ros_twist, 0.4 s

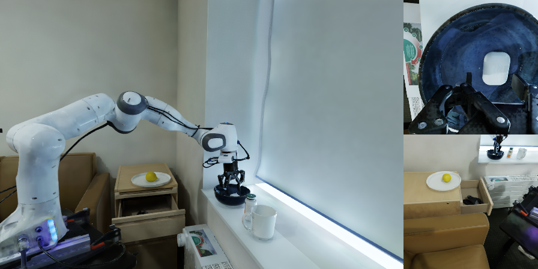R 709 -327 283, 9 -8 -99, 84 -54 12, 60. Camera -207 -846 709, 78 61 -13, 62 -79 0

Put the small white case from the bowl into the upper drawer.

twist: {linear: {x: 0.006, y: -0.003, z: -0.041}, angular: {x: 0.00, y: -0.01, z: 0.01}}
gripper: {position: 0.060}
